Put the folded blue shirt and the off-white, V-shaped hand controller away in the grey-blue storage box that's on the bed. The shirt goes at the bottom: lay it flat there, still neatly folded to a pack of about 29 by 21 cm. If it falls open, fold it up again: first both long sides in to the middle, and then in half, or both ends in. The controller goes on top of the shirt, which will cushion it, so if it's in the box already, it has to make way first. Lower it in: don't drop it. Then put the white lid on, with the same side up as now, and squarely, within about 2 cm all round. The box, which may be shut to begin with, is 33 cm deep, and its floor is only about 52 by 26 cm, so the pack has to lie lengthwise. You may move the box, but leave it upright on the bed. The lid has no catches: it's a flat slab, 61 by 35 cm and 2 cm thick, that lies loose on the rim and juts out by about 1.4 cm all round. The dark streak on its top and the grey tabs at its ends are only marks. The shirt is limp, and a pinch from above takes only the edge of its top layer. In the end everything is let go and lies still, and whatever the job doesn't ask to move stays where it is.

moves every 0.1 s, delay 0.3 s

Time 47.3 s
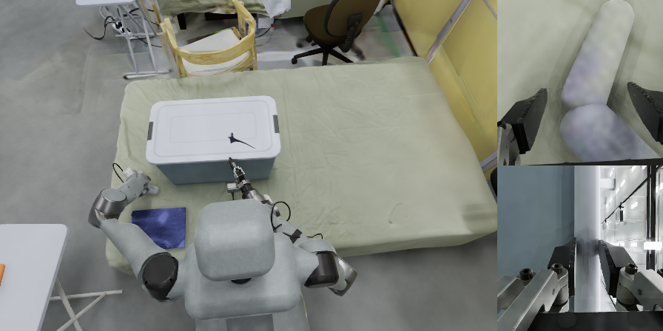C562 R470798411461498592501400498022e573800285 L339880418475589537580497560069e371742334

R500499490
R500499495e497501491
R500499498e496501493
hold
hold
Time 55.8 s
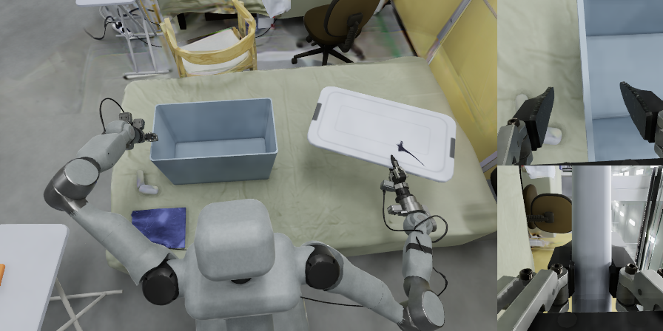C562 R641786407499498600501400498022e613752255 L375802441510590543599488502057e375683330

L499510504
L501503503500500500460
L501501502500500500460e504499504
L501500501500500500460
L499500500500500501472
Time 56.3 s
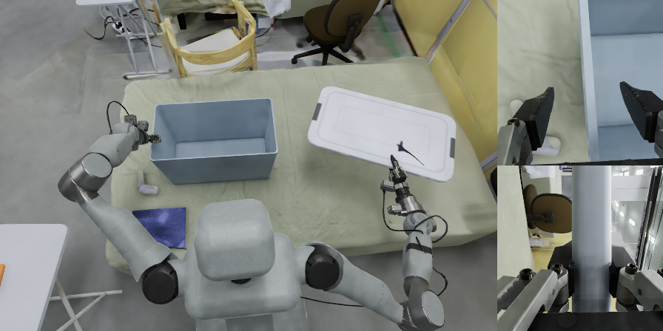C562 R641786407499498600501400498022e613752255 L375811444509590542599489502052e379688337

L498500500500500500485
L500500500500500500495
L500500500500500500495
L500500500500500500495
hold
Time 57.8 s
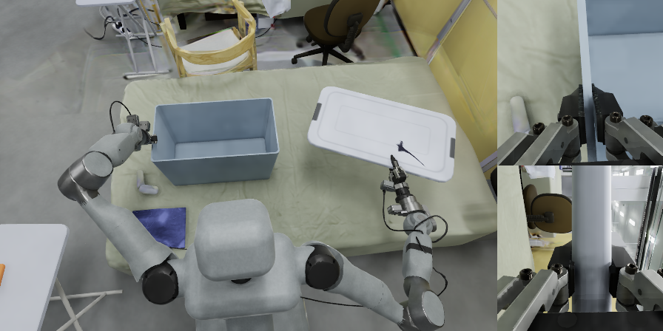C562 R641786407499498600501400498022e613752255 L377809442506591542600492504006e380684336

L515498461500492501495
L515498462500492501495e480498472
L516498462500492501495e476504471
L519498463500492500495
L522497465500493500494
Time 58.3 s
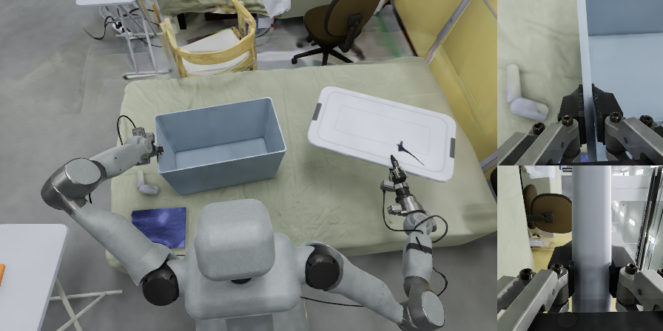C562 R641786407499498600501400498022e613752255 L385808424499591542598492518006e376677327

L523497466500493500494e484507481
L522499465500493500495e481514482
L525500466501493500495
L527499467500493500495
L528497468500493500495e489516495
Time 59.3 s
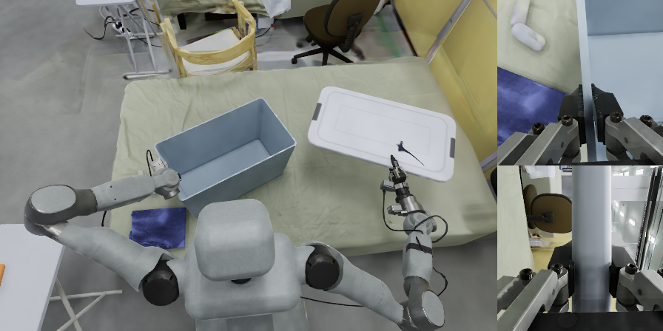C562 R641786407499498600501400498022e613752255 L405808388486591539588493547006e363685315

L525503477501495499495
L518505482501497499495
L508507489e493521501
L503507493501500499495e487526495
L501506496
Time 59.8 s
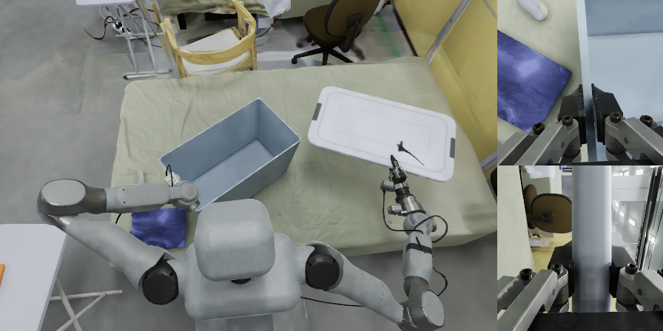C562 R641786407499498600501400498022e613752255 L417808374482591538581492558006e364691322

L502503497
L501501499e495511496
Le495511496
hold
hold
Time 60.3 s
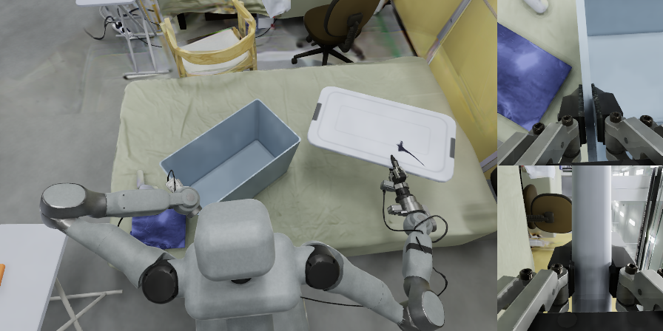C562 R641786407499498600501400498022e613752255 L418811372482590539580491559006e362698322

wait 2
L501500500500500500540
L501500500500500500540
L501500500500500500538
L500500500500500500518
L500500500500500500506
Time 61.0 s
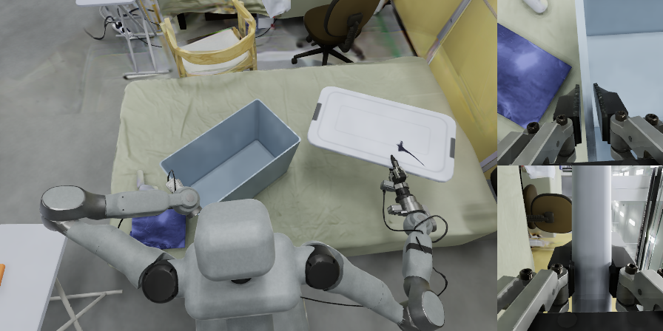C562 R641786407499498600501400498022e613752255 L418811372482590539580491559022e361700321

hold
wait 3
L503487495
L506475490
L506462488e491495479
L502457487501502500500e487496471
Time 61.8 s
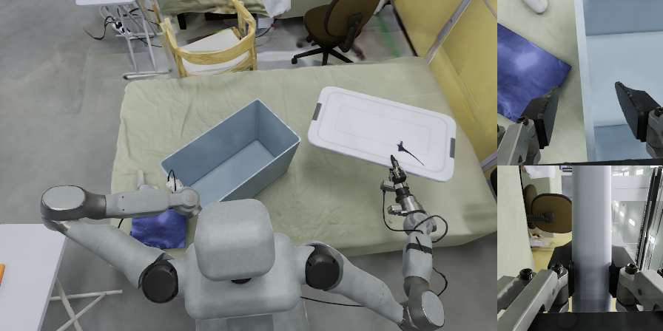C562 R641786407499498600501400498022e613752255 L418810371482591538580491559049e360700320

L484472495501504500525
L466489503501505501525
L454503504499504502538
L452507505498505502525
L451518505495507504520
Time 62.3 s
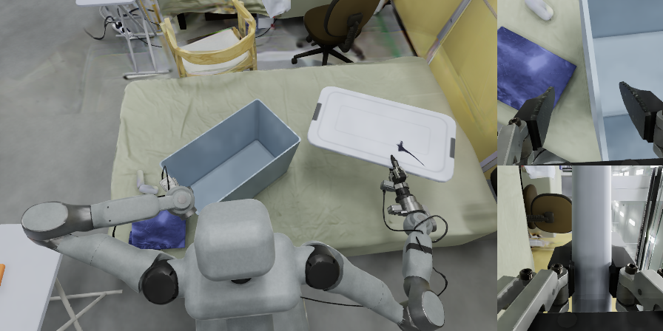C562 R641786407499498600501400498022e613752255 L415796367483590539583492555063e355699307

L451527505492510505509
L463542508493511504500
L473553512495509502500
L483562511496509500500e503494525
L485563513497509499500e505493533
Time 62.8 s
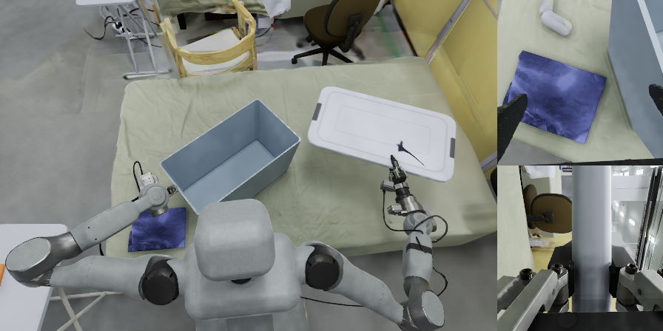C562 R641786407499498600501400498022e613752255 L393803371483591537592501540099e348709286

L486565513498508500500
L487565515499507500500
L490566515499508499500
L489566516499508499500
L488565516499508499500
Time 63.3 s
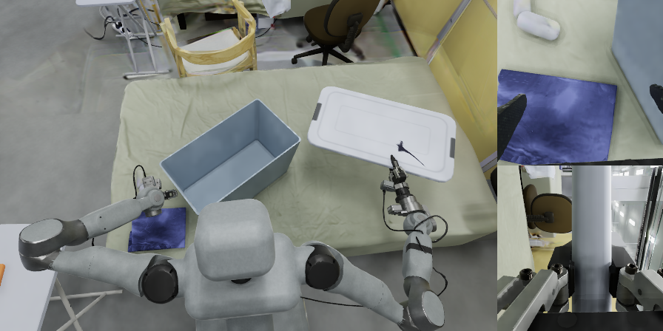C562 R641786407499498600501400498022e613752255 L388835382491592537598501521100e351710300

L488562516500508499500
L489551515500506499500
L490543512500505500500
L492528510501503500500
L495518506
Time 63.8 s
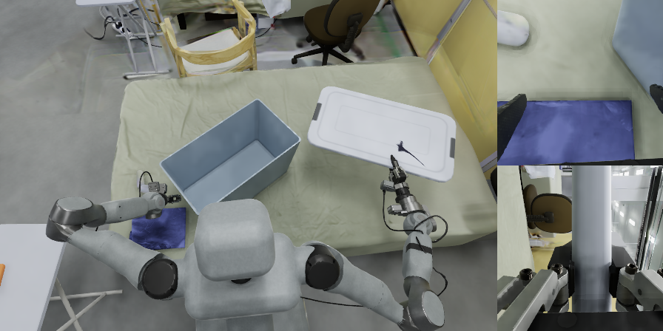C562 R641786407499498600501400498022e613752255 L386862390500593538600497508100e357718318

L496507504e506502509
L499502503e504498507
L497500501
L497500500
hold
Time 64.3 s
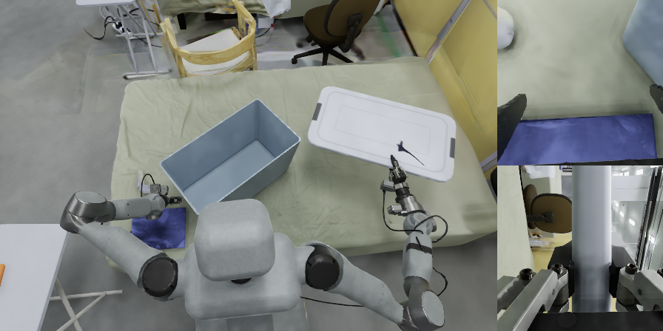C562 R641786407499498600501400498022e613752255 L384873393502592538600496504100e361724325

hold
hold
hold
hold
hold
L500507500
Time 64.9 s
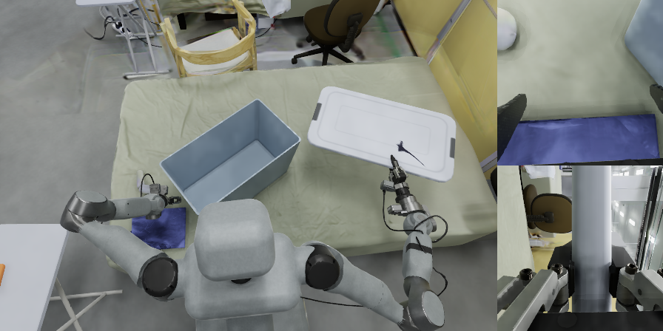C562 R641786407499498600501400498022e613752255 L384873393502592538600496504100e362725327

L499513500
L499523499
L499528500e515517518
L500523493e512511516
L499515484
L508508473498509501500
L521504466496518500500
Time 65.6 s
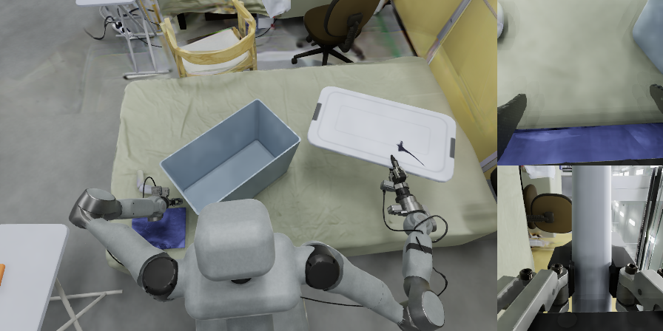C562 R641786407499498600501400498022e613752255 L384881394502592539600496504100e365729330

L524502461496522500500e504487508
L522501461496523500500e506487510
L520501457495524501500
L517500457495523501500
L514501455496523501500
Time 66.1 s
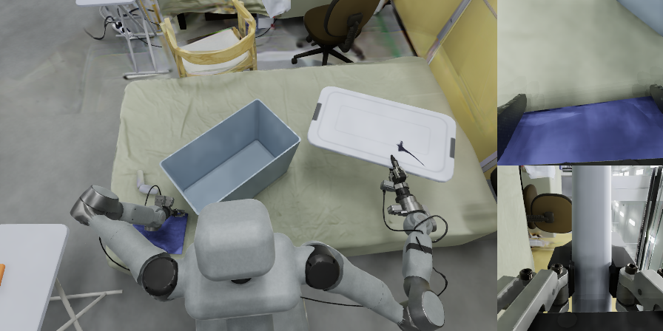C562 R641786407499498600501400498022e613752255 L390884381510593535598497479100e367727333

L511501455496523502500
L506501453496523502500
L504500454496523502500
L497501453496523503500
L495500454497523503500
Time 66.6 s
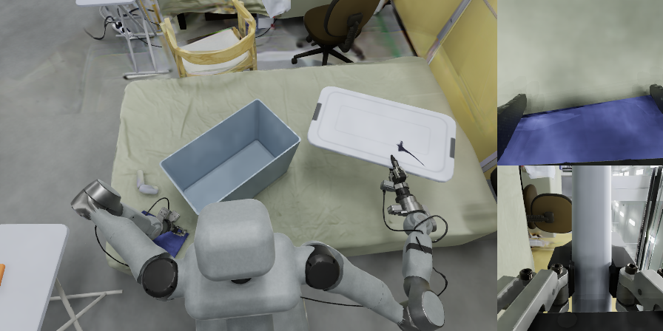C562 R641786407499498600501400498022e613752255 L397884361520595522580497440100e369723336

L490500456497522503500
L488500457497522503500e502499502
L487500466498519503500e500500500
L488500472498514502500
L491500481499509502500
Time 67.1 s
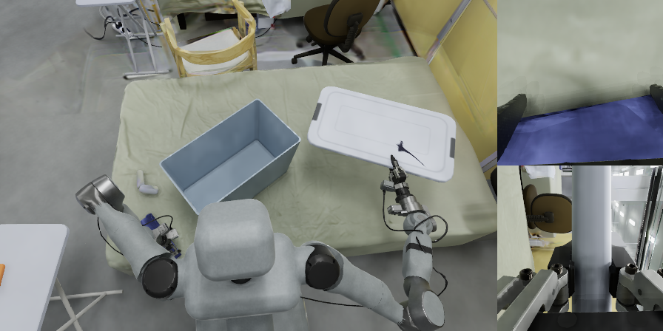C562 R641786407499498600501400498022e613752255 L396884340522597509549497413100e372721340

L495500488499506501500
L499501494499503500500
L500501497
hold
hold
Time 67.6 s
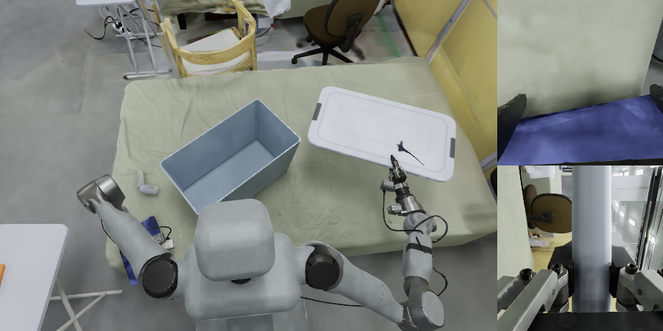C562 R641786407499498600501400498022e613752255 L391884330520598503531496405100e373720340

hold
L504487500
L507473502
L495464494507498501487
L480461484513496502487
L464465464515493503471
L458469463518493504478e462490444
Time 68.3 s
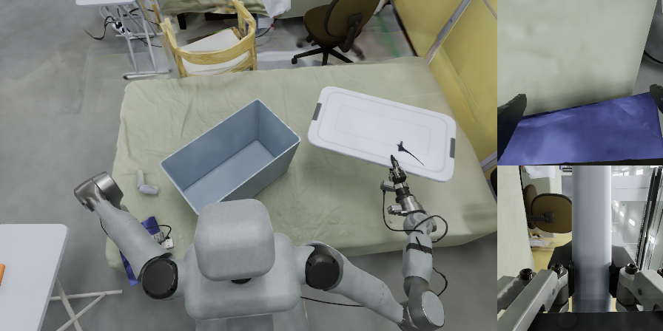C562 R641786407499498600501400498022e613752255 L392878331520598505530499405098e372715338

L454475456518492507470e462500437
L455477456519491509481
L460481453518491512488
L461485449518490514500
L474492454517491515500
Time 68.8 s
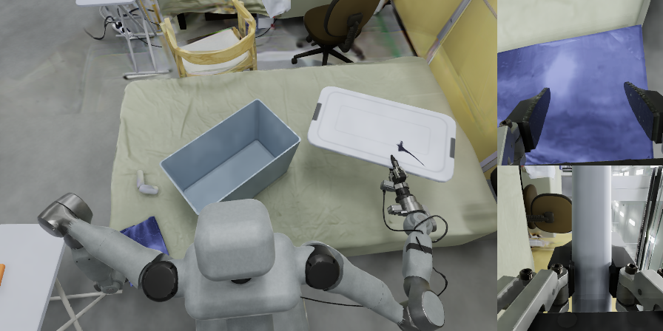C562 R641786407499498600501400498022e613752255 L372861317511592538537532413059e357709315

L482498461516492516500
L496502480515493514500
L501506490513493512500
L511510502514494512500
L517514506515495512500
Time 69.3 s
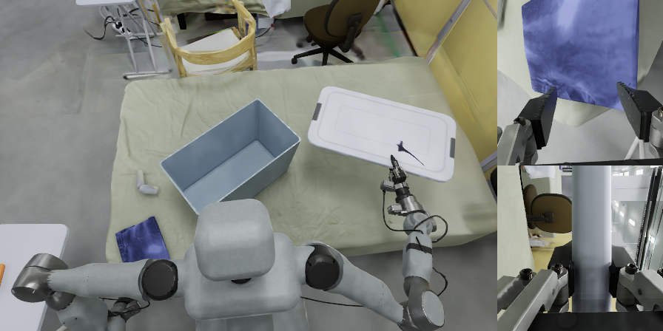C562 R641786407499498600501400498022e613752255 L360855297484575564534565432052e348720272

L526522507516495512500
L530528509516496514500
L522535507514496511500
L510539504511496509500
L499535502508497507500
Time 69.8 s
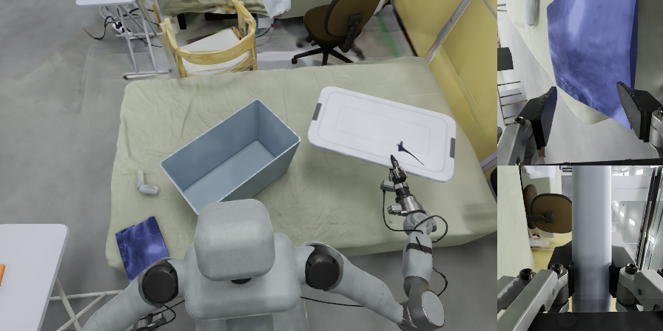C562 R641786407499498600501400498022e613752255 L369862296465550579522586455052e366741228

L499531501506498505500
L497521500503499504500e528527501
L498514500502499502500e522517498
L495505499
L496501500
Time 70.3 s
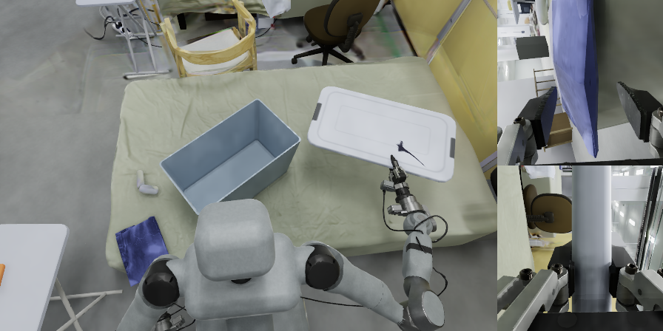C562 R641786407499498600501400498022e613752255 L375878298457531585512595471052e388769221

L498499501
L499499501
L499499502
L499499502
hold
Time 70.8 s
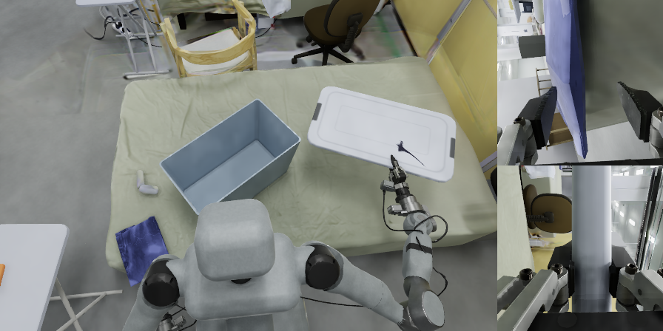C562 R641786407499498600501400498022e613752255 L374880297456531584512595472052e393772221

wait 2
L496499507
L492498514
L488497522
L486498526
L488498524
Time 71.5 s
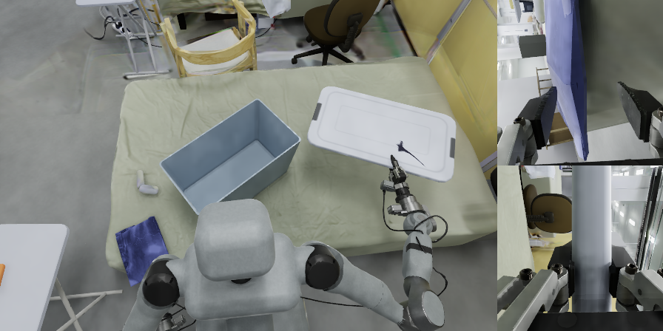C562 R641786407499498600501400498022e613752255 L373880299456531584512595472052e392772222

L490498520e498501502
L493499513e501500500
L495499507
L499500503500501500460
L500500502500501500460
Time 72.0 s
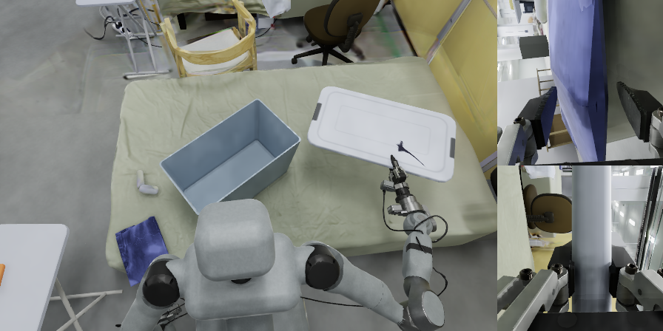C562 R641786407499498600501400498022e613752255 L368879309456530585512595472052e389772224

L500500501500500500460
L500501500500500500476
L500501500499500500481
L500501499499500500483
L500500499500500500483
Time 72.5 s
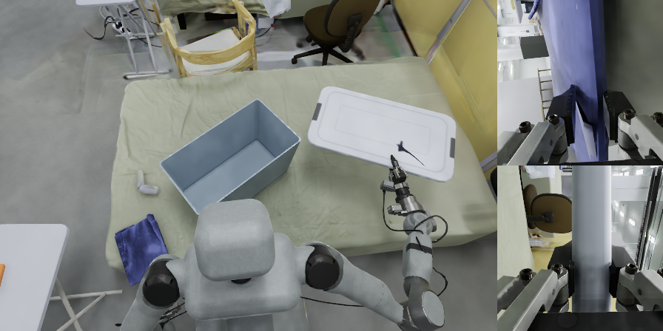C562 R641786407499498600501400498022e613752255 L367879310456530585512595473019e389773224

L500500499500500500484
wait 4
L499491503498500499490
L497482507496500497490
L494466513494500496490
L493454518493500496490
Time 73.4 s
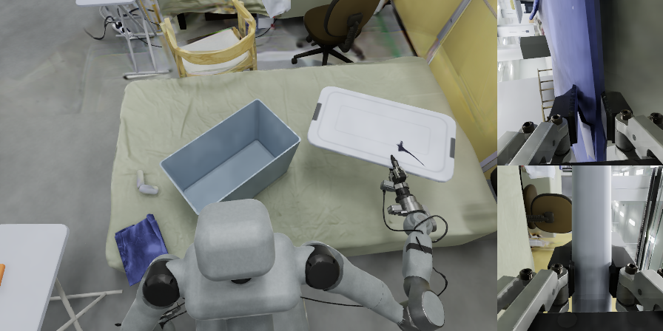C562 R641786407499498600501400498022e613752255 L367878310456532584512595471016e386768224

L495444521495502496490
L498441520497502496490
L499439518498503497490
L500437517500503498488
L500439517501504499489
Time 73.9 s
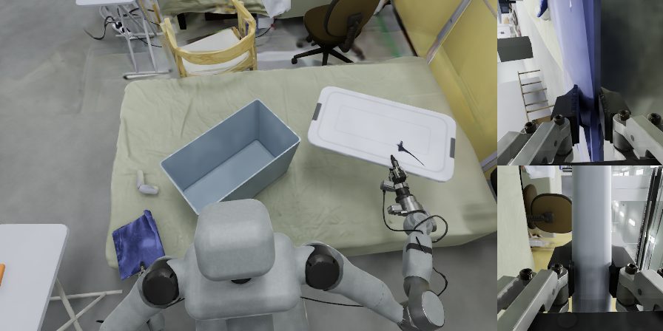C562 R641786407499498600501400498022e613752255 L363861315458544580517590460014e372749224

L501443515501504499489
L501451513500503499489
L501457512500503499490e503456497
L500455512e519456475
L495449511502501500490
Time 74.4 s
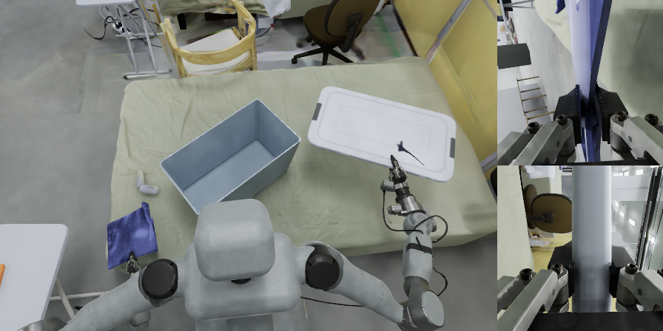C562 R641786407499498600501400498022e613752255 L361831322463547580517588456011e360718233

L496443514502503500490
L493439514e577472430
L490432516502501501490
L494428520503503501490
L496429521503504502490e565491469
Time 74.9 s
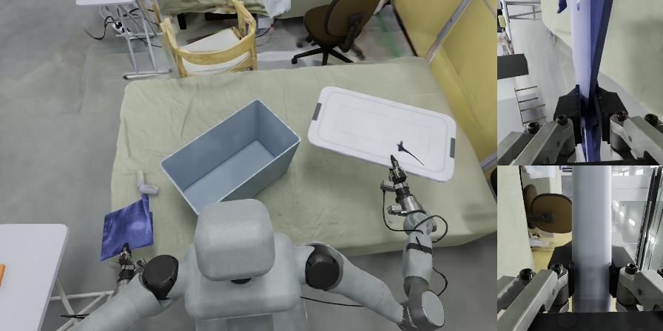C562 R641786407499498600501400498022e613752255 L361812325468549581517587454011e373700219

L498433520502504501490e556497476
L501436522502505502490
L505439522501506503490
L510447522499506502490e523505492
L511449523500506502490e516513491
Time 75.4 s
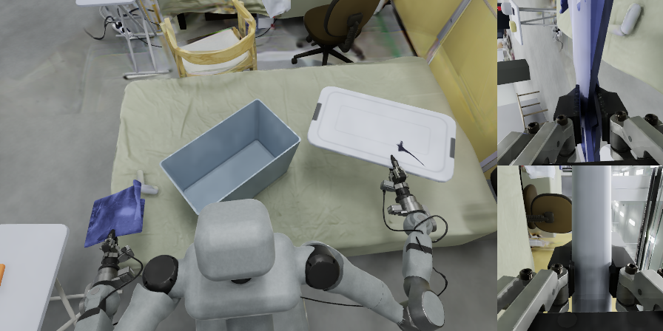C562 R641786407499498600501400498022e613752255 L359782332472550582517587453011e404694199

L514450526501507502490
L516455526500508502490
L520462527499509503490e486518498
L523465528498509503490e478529498
L526463531500509502490
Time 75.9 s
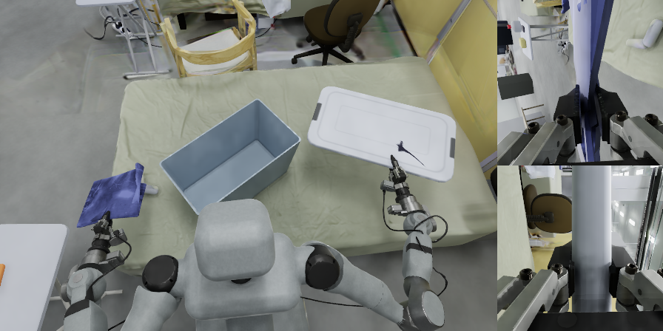C562 R641786407499498600501400498022e613752255 L365757344481552584512586450011e410694197

L527466531500509502490
L530474530498509502490e454519515
L531477531498510502490e445527521
L535475535500511502490
L534478534499510502490
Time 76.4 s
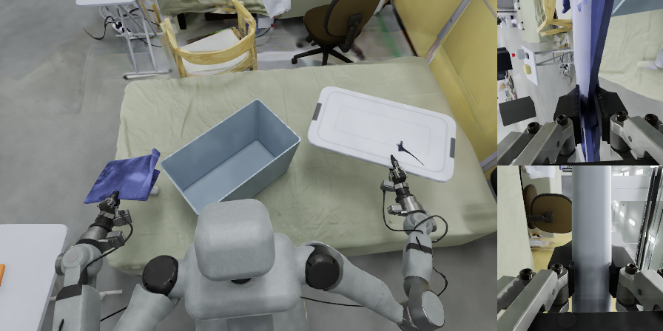C562 R641786407499498600501400498022e613752255 L377745355491556582505583444011e398699201

L539484534498511502490e436518551
L540487536498511502490e434527563
L545487538499512501490
L544489538498512501490
L546494538497512501490e455524591
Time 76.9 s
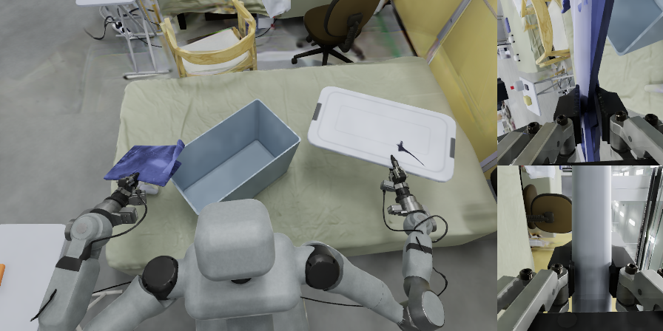C562 R641786407499498600501400498022e613752255 L396739371504561579493579439011e370707221

L547496539498512501490e465529597
L551497540498512500490
L550499540497512500490
L551500540497512500490
L550501540496512500490
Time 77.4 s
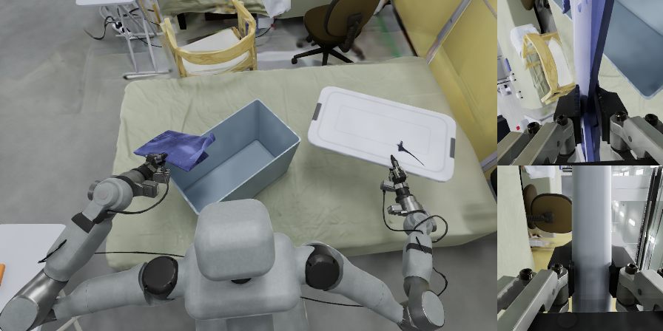C562 R641786407499498600501400498022e613752255 L420738388518566573478575437011e349718264

L550501540496512501490e514488572
L549501541497512501490e519480564
L546502541497511502490
L547504542496511501490
L547505541496511501490
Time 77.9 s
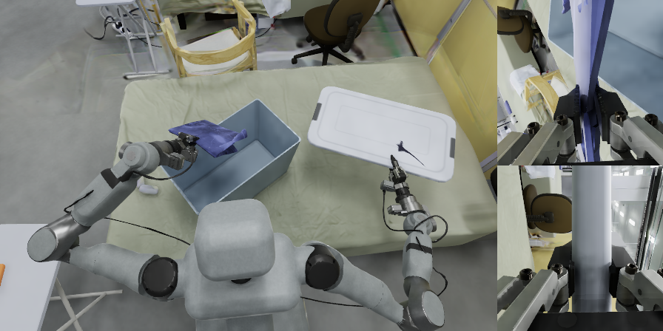C562 R641786407499498600501400498022e613752255 L447740406532572561463569438011e352722306

L546505542496510501490
L545506541496510501490e538483547
L544507541496510501490e541481543
L540509541497509502490
L540511541497508502490
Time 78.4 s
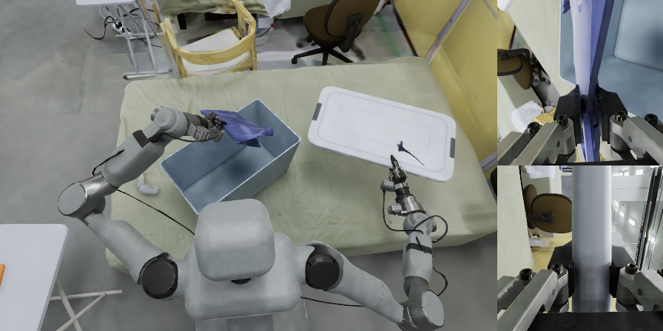C562 R641786407499498600501400498022e613752255 L473744424542577548448564442011e368717334

L535519537497506503490
L529525535497505504490
L517531527498502504490e533496518
L509533521499500504490e523497511
L503525513500500504490
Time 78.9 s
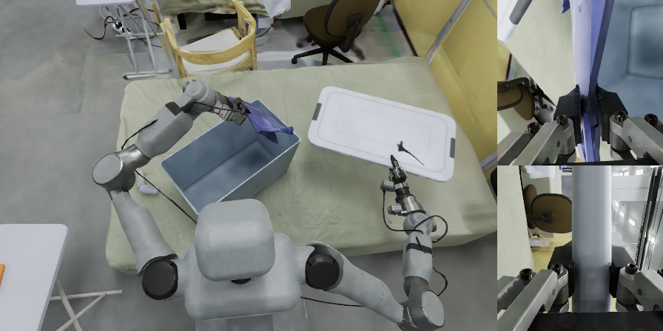C562 R641786407499498600501400498022e613752255 L494752441545582536436557448011e390713352

L506520505499501503490
L506510500
L504503500
L504501499
L504500499
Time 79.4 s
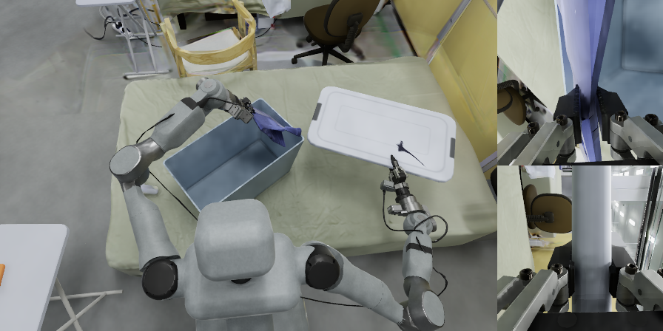C562 R641786407499498600501400498022e613752255 L497764449540585534433553448011e399712358

L503500499
L503500499
L503500499
L502500499
hold
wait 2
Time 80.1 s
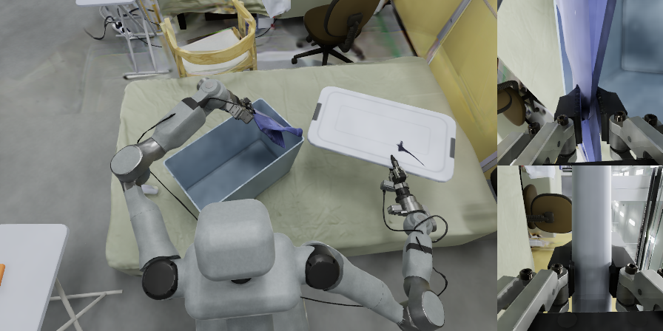C562 R641786407499498600501400498022e613752255 L498764449540585534433553448011e400712358

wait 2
L495495497
L491489493499500501490
L480487487498500503490
L472486485497500504490
L470493486497499504490
L475499487497499504490e486485490
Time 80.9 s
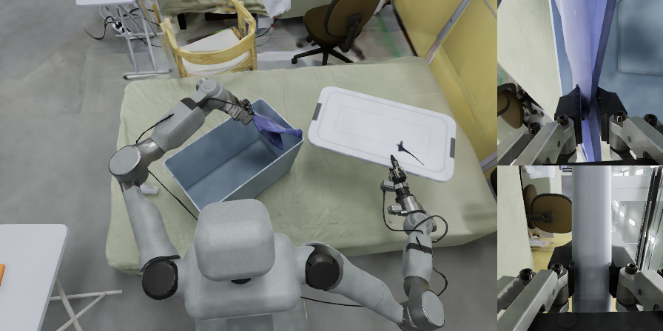C562 R641786407499498600501400498022e613752255 L495763445539587531431550448010e398711356

L483501490498499503490e491484492
L486500496499499503490
L491498500
L495497501
L496496502
